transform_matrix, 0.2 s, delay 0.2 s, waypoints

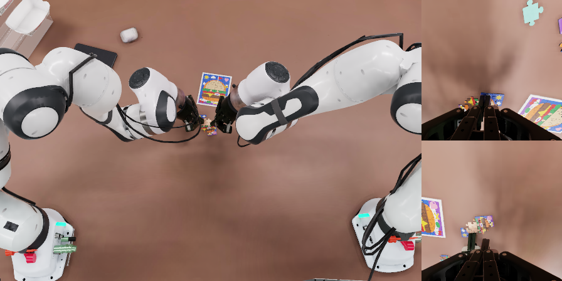R 321 -14 77, -2 42 -91, -100 -3 0, 0. L 356 34 17, 1 -43 -90, 100 4 -1, 0. Camera -187 17 1302, 34 -1 -94, -3 -100 0
right matrix: 0.026 -1.000 -0.017 0.321 -0.906 -0.031 0.422 -0.014 -0.422 0.005 -0.907 0.077; gripper: 0.000
left matrix: -0.039 0.999 0.008 0.356 0.900 0.038 -0.435 0.034 -0.435 -0.010 -0.901 0.017; gripper: 0.000

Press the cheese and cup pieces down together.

right matrix: 0.028 -0.999 -0.023 0.321 -0.907 -0.035 0.420 -0.014 -0.420 0.009 -0.907 0.077
left matrix: -0.034 0.999 -0.001 0.358 0.906 0.030 -0.423 0.034 -0.422 -0.015 -0.906 0.013
